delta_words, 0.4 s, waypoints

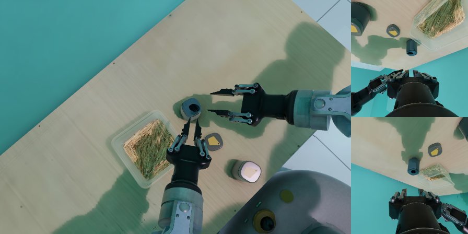R 91 585 148, -80 57 20, -18 10 -98, 39. L 42 576 98, 15 54 83, -98 0 18, 15. Camera 756, 0 98 19, 100 0 0

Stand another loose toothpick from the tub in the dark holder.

R left 1 up 3 near 1 tipaway 0 open 2 L right 0 tipaway 0 open 1
